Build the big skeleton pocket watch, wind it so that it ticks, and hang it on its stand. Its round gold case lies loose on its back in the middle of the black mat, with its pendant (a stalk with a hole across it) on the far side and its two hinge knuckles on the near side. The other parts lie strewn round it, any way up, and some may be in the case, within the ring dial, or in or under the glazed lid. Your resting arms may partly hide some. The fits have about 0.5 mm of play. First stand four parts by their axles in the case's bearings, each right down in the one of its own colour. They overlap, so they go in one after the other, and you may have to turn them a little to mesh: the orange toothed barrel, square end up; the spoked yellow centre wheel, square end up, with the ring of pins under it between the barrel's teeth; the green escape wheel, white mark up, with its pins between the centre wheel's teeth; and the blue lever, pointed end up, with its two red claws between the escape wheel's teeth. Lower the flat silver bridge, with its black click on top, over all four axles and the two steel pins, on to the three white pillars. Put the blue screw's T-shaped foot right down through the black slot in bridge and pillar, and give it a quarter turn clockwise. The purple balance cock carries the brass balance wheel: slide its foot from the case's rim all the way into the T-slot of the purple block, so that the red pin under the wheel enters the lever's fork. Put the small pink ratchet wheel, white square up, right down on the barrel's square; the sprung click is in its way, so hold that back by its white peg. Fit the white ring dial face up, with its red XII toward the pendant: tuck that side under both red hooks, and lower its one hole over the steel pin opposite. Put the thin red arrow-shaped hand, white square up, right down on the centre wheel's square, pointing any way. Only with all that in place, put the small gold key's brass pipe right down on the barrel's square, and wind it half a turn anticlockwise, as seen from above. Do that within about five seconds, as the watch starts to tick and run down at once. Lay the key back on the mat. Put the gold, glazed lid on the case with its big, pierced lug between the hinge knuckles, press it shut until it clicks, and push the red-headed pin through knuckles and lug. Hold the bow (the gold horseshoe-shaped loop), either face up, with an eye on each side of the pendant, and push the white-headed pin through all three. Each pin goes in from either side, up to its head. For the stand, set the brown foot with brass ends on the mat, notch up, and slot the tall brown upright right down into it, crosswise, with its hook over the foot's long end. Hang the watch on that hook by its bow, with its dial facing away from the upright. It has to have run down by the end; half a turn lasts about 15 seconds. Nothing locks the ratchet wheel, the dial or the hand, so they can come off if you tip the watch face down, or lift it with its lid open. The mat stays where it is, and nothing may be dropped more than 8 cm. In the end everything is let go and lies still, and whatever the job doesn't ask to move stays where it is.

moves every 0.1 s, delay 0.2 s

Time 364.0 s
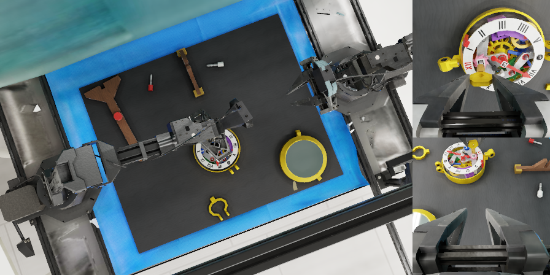C586 R556790299424557470463499593022 L502816273500600499555499417029

L501487501501501497490
L501487501502501497490
L501488502502501498490
L501487502502501497490
L501491501
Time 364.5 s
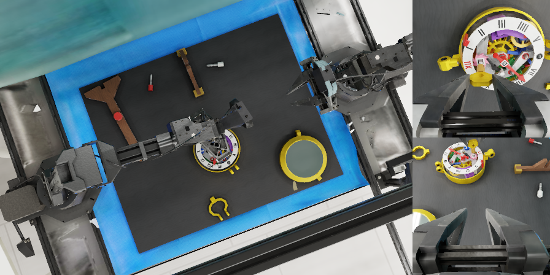C586 R556790299424557470463499593022 L502815273500600499555499417029

L500494501
L499499500
hold
hold
hold
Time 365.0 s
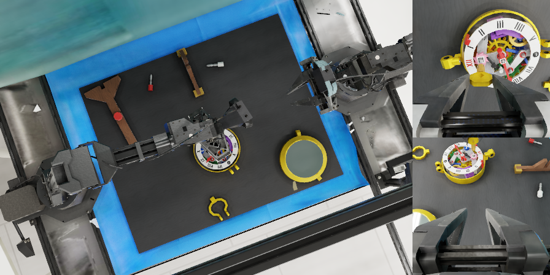C586 R556790299424557470463499593022 L502813273503600501555499416029

hold
hold
hold
hold
hold
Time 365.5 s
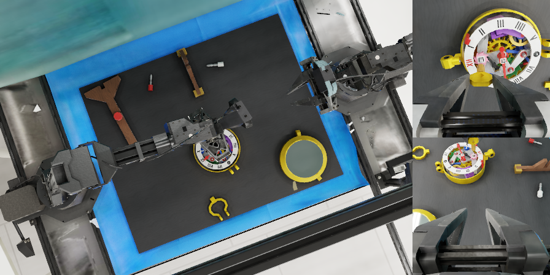C586 R556790299424557470463499593022 L502813273502600501555499416029

hold
hold
hold
hold
hold
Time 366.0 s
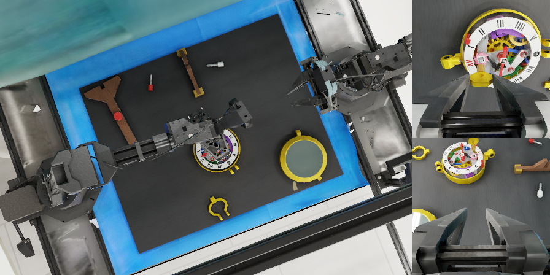C586 R556790299424557470463499593022 L502813273502600501555499416029

hold
hold
hold
hold
hold
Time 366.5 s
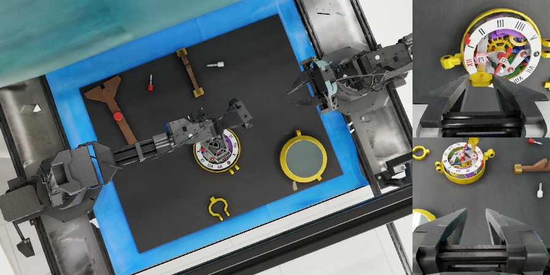C586 R556790299424557470463499593022 L502813273502600501555499416029

hold
hold
hold
hold
hold
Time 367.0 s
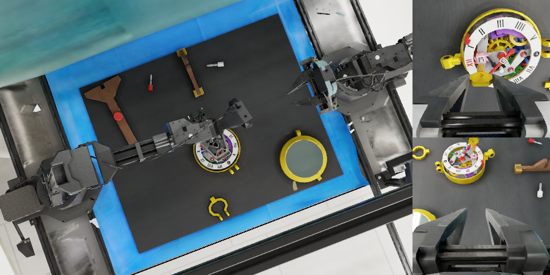C586 R556790299424557470463499593022 L502813273502600501555499416029

hold
L499491494502498502490
L497481489503495503490
L480486472511486509490
L464496459517478513490
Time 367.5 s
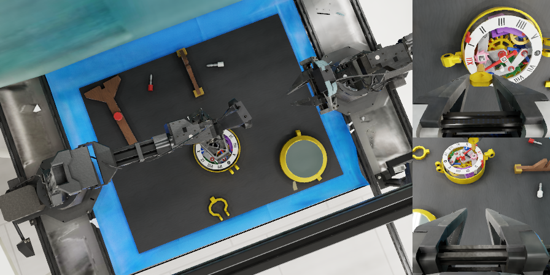C586 R556790299424557470463499593022 L501811272499600502557502418029

L453508454524476512490
L451512458529477509490
L452512469533479502490
L453513477535482497490
L457512484535486490490
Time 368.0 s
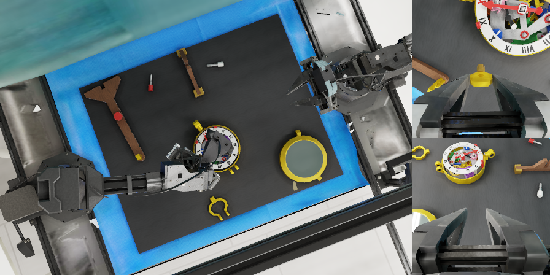C586 R556790299424557470463499593022 L483813253480592532581535453029

L460512488535489485490
L464513492532494479490
L467514494530498476490
L472520497524503474490
L476525499520506474490
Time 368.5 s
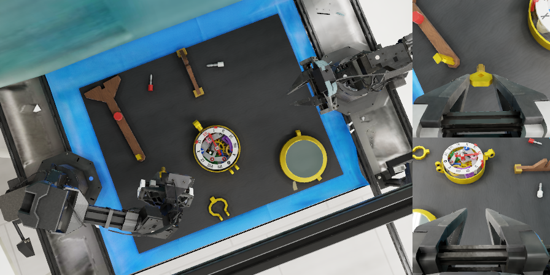C586 R556790299424557470463499593022 L466818246491570571596524488029

L483529501513506484490
L488532503508504494490
L495526503504502499490
L500519502
L499512502502501502490
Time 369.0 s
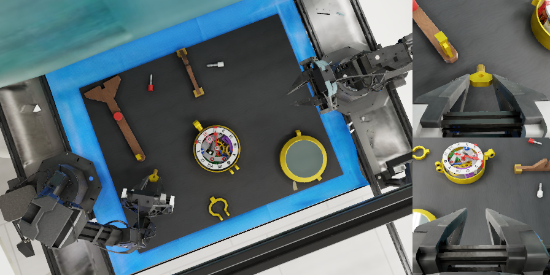C586 R556790299424557470463499593022 L460828244512558581599499486029

L498508503502500502490
L497505503503500502490
L497504503503500502490
L497505503503500502490
L497504503503500502490
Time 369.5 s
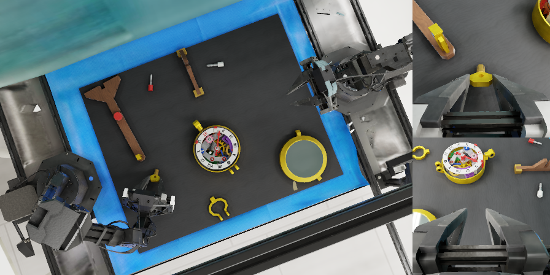C586 R556790299424557470463499593022 L460830244513558580599499485029

L497504504503500502490
L498503503
L498502502
L499501502
hold
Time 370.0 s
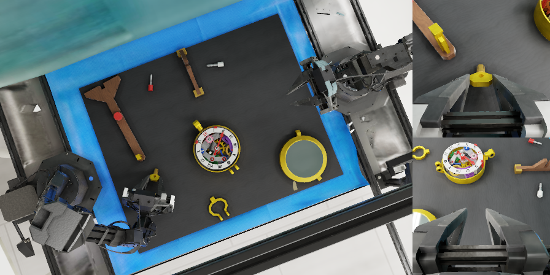C586 R556790299424557470463499593022 L460831244512557582599501485029

hold
hold
hold
hold
hold
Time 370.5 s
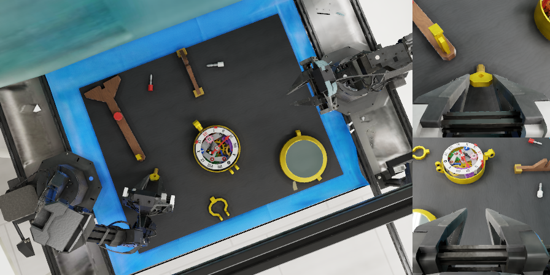C586 R556790299424557470463499593022 L460831245512556582599501485029

hold
hold
hold
hold
hold
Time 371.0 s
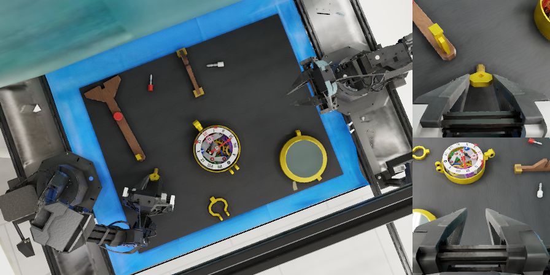C586 R556790299424557470463499593022 L460831245512556582599501484029

hold
hold
hold
hold
hold
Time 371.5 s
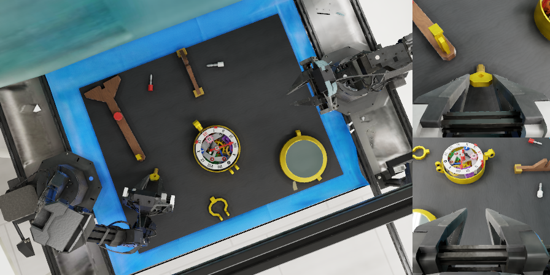C586 R556790299424557470463499593022 L460831245512556582599501484029

hold
hold
hold
hold
hold
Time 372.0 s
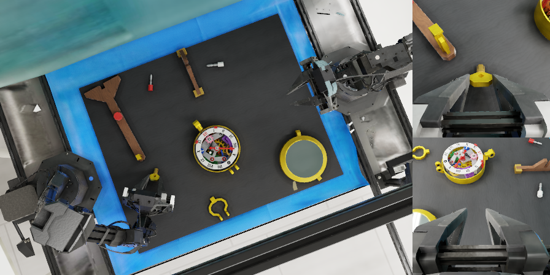C586 R556790299424557470463499593022 L460831245512556582599501484029

hold
hold
hold
hold
hold
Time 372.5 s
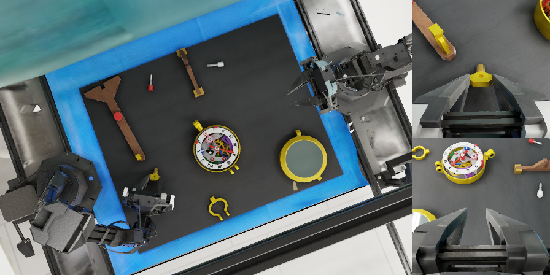C586 R556790299424557470463499593022 L460831245512556582599502484029

hold
hold
hold
hold
hold
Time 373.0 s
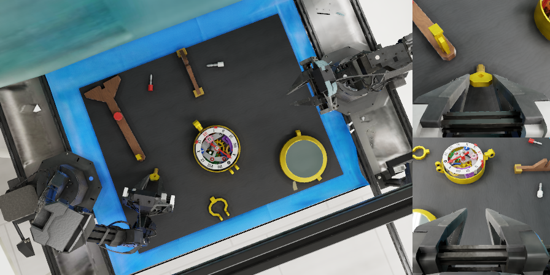C586 R556790299424557470463499593022 L460831245512556582599502484029

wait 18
R503493491494502492507 L499500500500499500514
R507487482489504484507 L500500499500500500514
R509488466484509473500 L499495491499501499512
R510493455483512466500 L498489484498503498500
R512501447488516463500 L499477480496504499500
R513506444493520463500 L502467480494505501500
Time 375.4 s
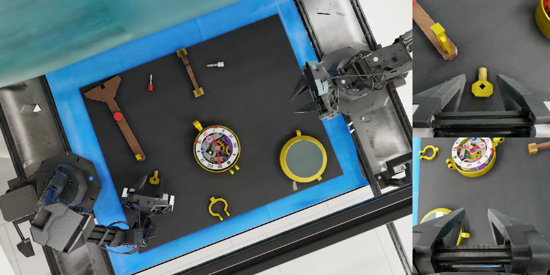C586 R559789292437570466475523594028 L459830243512556582599501485042

R518512440500523467500 L494463495487508508500
R520516440504526470500 L487462508480512515500
R527523440510527476500 L484466517476517514500
R532528441514529481500 L485470518475520510500
R539535445516528489500 L488474515478524503500
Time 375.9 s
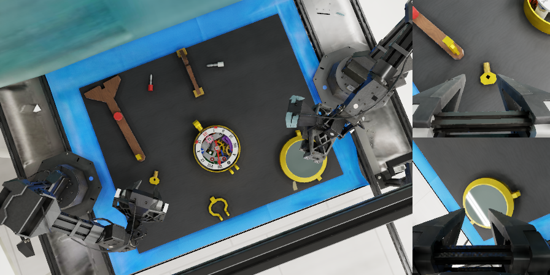C586 R567795266473594478529529591028 L456817240515571568594511468042

R542539450517528495500 L490476513481526497500
R540538461516523500500 L491476511487527491500
R536535471514519503500 L493475511491528487500
R524527484509512504500 L495474511498527484500
R515519493506507504500 L497473512503524480500
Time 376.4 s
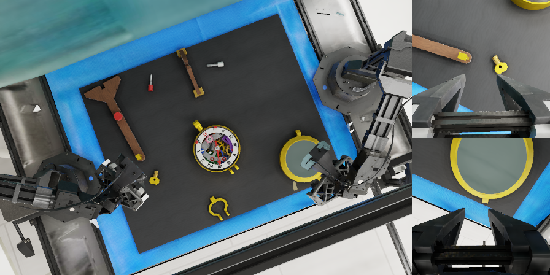C586 R585814243486598511571503571028 L449805247535586536571500430042

R506508500503503502500 L497473512509521479500
R502500503 L497473515513517478500
R501496503 L498478515513511481500
R500495504 L498483516511505484500
R500494504 L502485510506502489500
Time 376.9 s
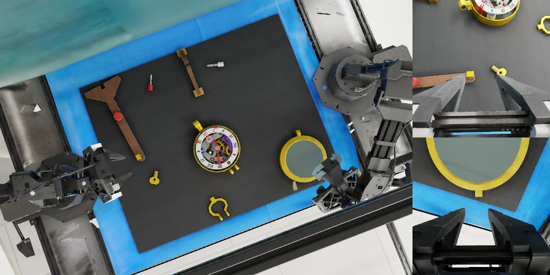C586 R590823240485597519577500564028 L445794254569567527539498408042

R500494504 L505485506502499493500
R500494504 L506489501500500496500
R500494504 L506491500500501497500
R500495504 L506491501500500497500
R501495503 L506491502
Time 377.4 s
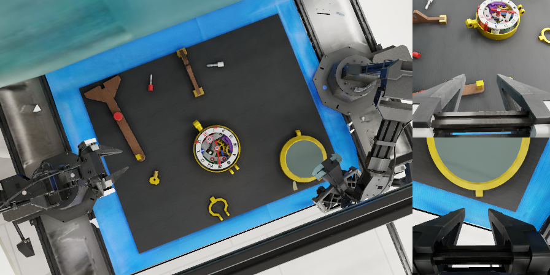C586 R590823241484597520577499564028 L444792256574560530537500407042

R501495500 L505491502
R500496499 L505491502
L505492501
L504495501
L502498501
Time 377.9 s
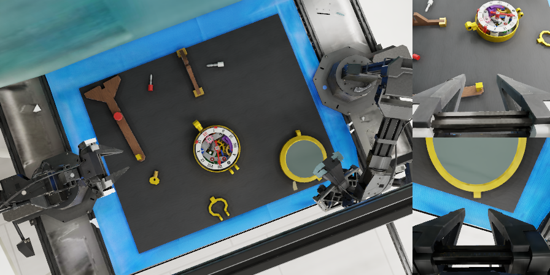C586 R591822241484597520577500564028 L445791256575558530537499407042

L501498501
hold
hold
hold
hold
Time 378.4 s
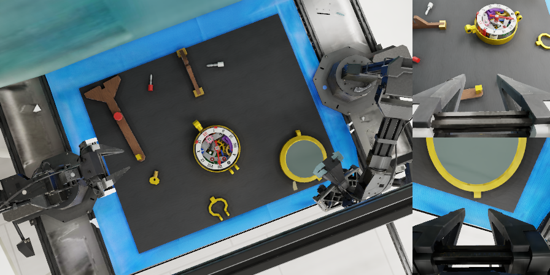C586 R591822241484597520577500564028 L446790256576558530537499407042

hold
hold
hold
R499512503504499501500
R498524507507499502500
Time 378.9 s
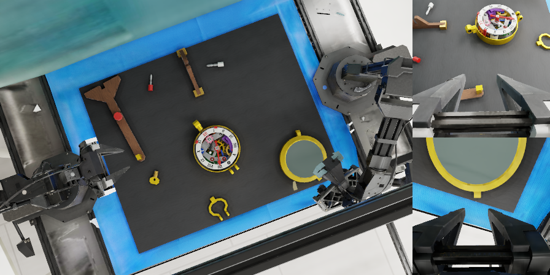C586 R591822241484597520577500564028 L446790257576558530537499407042

R497534511508499502500
R497537513506499501500
R497531512504499501500
R498526510503500500500
R499516505
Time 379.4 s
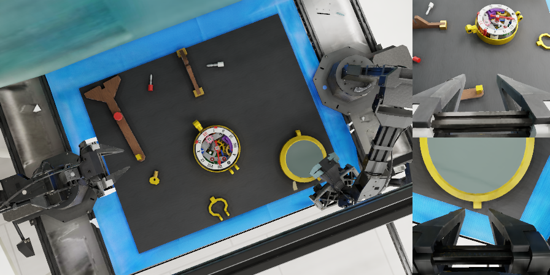C586 R589831243481595524575499566028 L446790257576558530537499407042

R498509501502501500500
R498507502
R498506501
R499505501
R499505501
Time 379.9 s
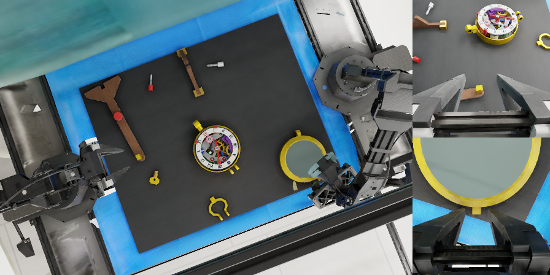C586 R589833244481595524575499566028 L446790257576558530537499407042

R499505502
R499505501
R499504501
R499502500
hold
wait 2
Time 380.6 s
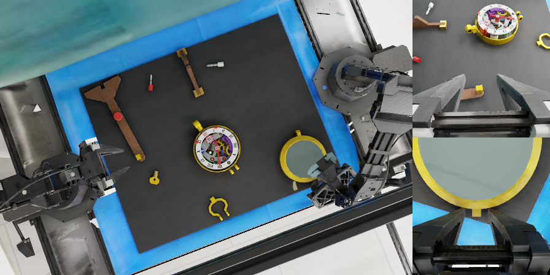C586 R588835244481595525576498565028 L446790257576558530537499407042

hold
R500500500500500500472
R500500500500500500472
R500500501500500500486
R500500501500500500489
R500500500500500500489
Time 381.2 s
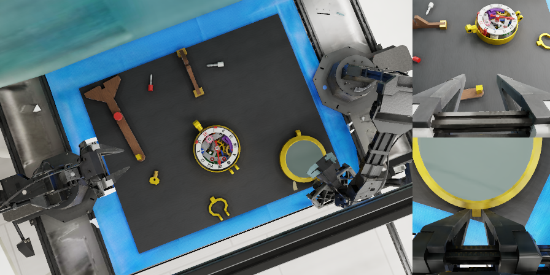C586 R588835244481595525576498565012 L446790257576558530537499407042

R500500501500500500489
R500495500
R500489500498499500490
R500485500
R500482499497499500490
R501486500
R501491501
R501494501
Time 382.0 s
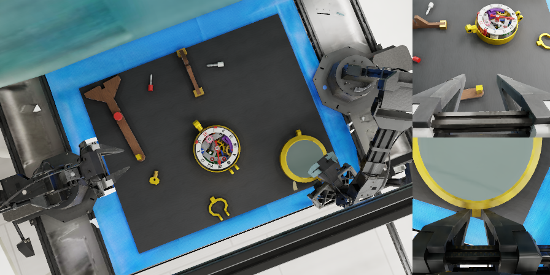C586 R588831244481595524576499565012 L446790257576558530537499407042

R501494500
R501495500
R501495501
R500496500
R500498501
hold
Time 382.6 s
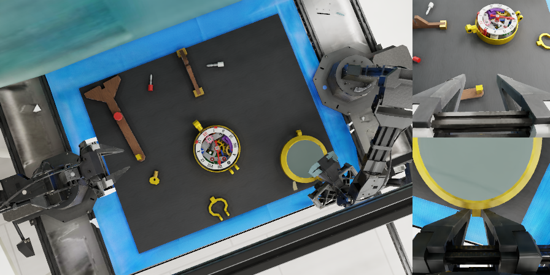C586 R588830244481595523576499565012 L446790257576558530537499407042

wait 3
R495489494500495498490
R490478487501491497490
R477470479502480491490
R467468477504471486490
R458471478504466484490
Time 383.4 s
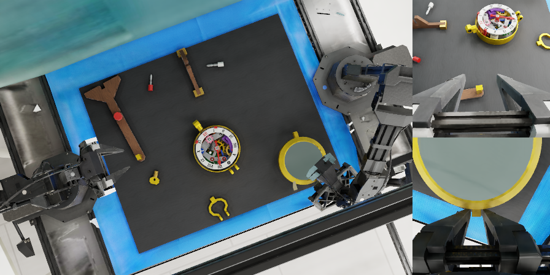C586 R586825242482596524564493576012 L446790257576558530537499407042

R456478481505465483490
R456484484504464482490
R455486485502463482490
R453488489499463483490
R452489491498463483490
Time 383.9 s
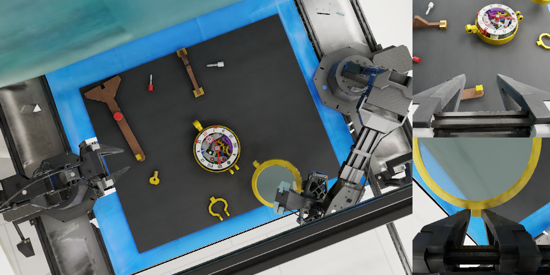C586 R568813235494597524504476597012 L446790257576558530537499407042

R452490494496463483490
R452491497495463484490
R451492500493463485490
R450493502491462485490
R450493505489462487490
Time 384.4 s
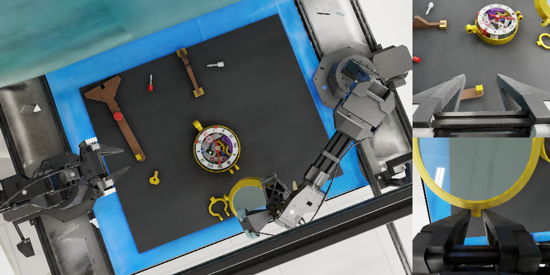C586 R547808235506597522439486578012 L446790257576558530537499407042

R450494508488462487490
R451495511487462489490
R452496513486462490490
R453497516485462491490
R454497519484461492490
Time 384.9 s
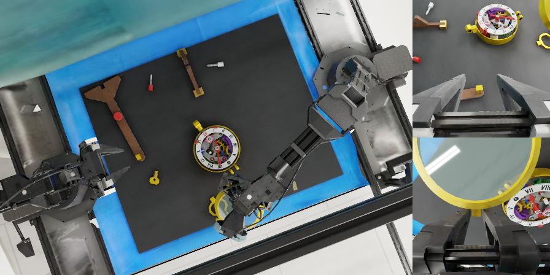C586 R526806241515598514404511524012 L446790257576558530537499407042

R455498522484461493490
R456499524483462494490
R458502527482462496490
R459503529482462497490
R461505532481461499490
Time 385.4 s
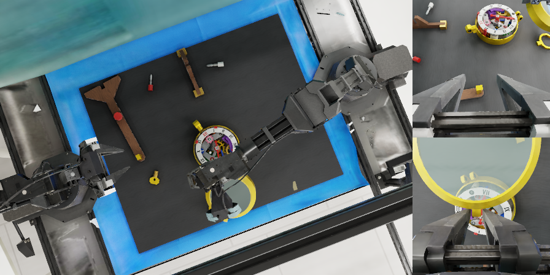C586 R507806252521598505412521457012 L446790257576558530537499407042

R463507534481461499490
R467513534482464500490
R470517534483466502490
R482521524488478500490
R493525514492487499490
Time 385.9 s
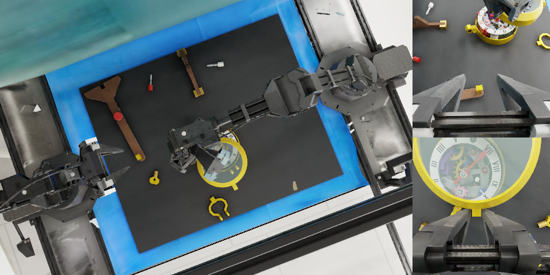C586 R493810267524597496452508413012 L446790257576558530537499407042

R498516503496495499490
R498506495497498501490
R498501494
R499501495
R500501495
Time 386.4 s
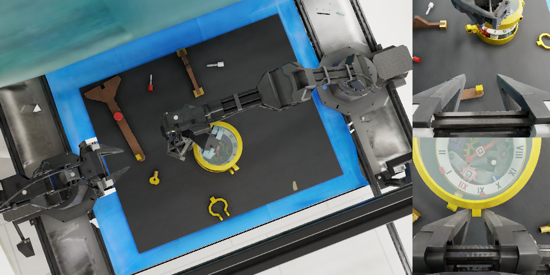C586 R489816273525597492467501406012 L446790257576558530537499407042

R500500495
R500499495
R500499495
R500500496
R500500497
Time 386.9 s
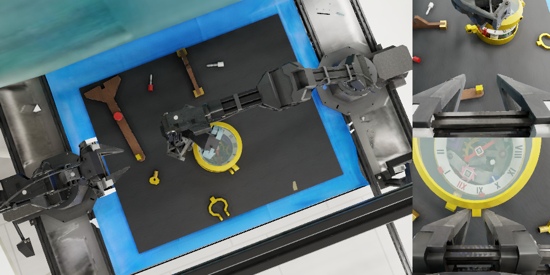C586 R489816273525597491467500406012 L446790257576558530537499407042

R500500498
R500500498
hold
hold
hold
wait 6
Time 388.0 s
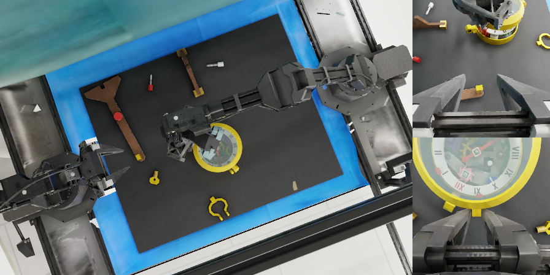C586 R489816272524597490467499406012 L446790257576558530537499407042

R501507501500500499490
R503514502500501498490
R503517502
R503517502
R500510502
R499504501500501500490
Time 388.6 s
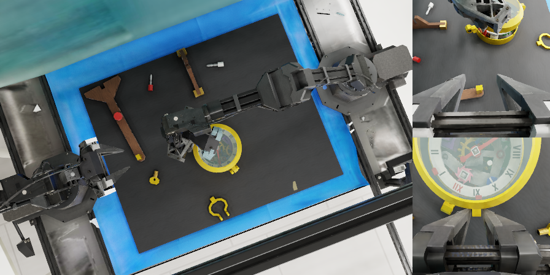C586 R489819272525596490466499406012 L446790257576558530537499407042

R499501502
R498499502
hold
hold
hold
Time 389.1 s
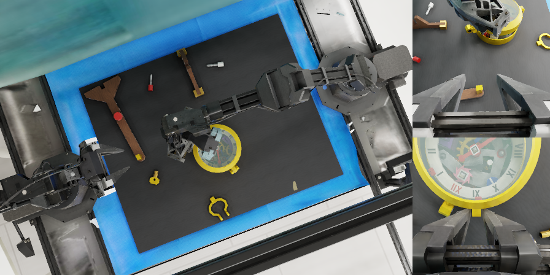C586 R489821272525596490466499406012 L446790257576558530537499407042

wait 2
R501502501
R503505501500500499490
R504507502
R502506501
R501506501
R502507502
R501506501
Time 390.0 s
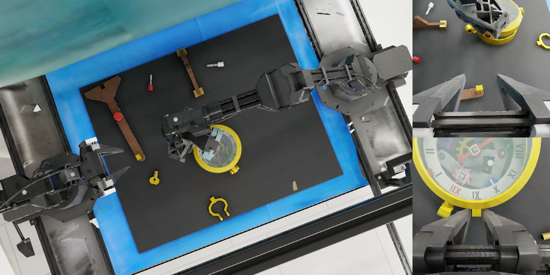C586 R489823272525596490466499406012 L446790257576558530537499407042

R500503501
hold
hold
hold
hold
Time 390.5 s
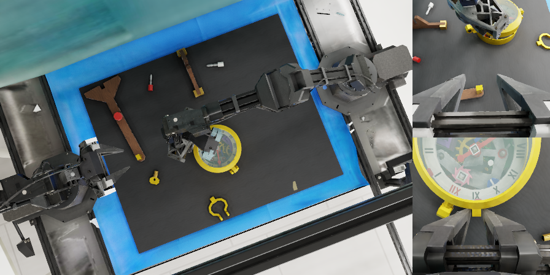C586 R489823272525596490466499406012 L446790257576558530537499407042

hold
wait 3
R500502501
R501506502
R501507502
R501508502
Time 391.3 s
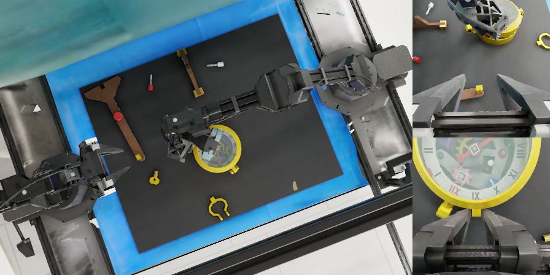C586 R489824272525596490466499406012 L446790257576558530537499407042

R502508501500501499490
R502508501
R502508501
R502509501
R501509501
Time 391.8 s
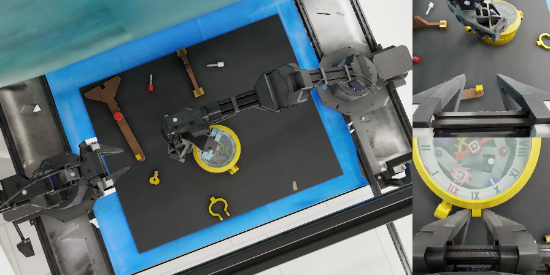C586 R489825272525596490466499406012 L446790257576558530537499407042

R501507501
R501505500
R501504500
R500503501
R501503500
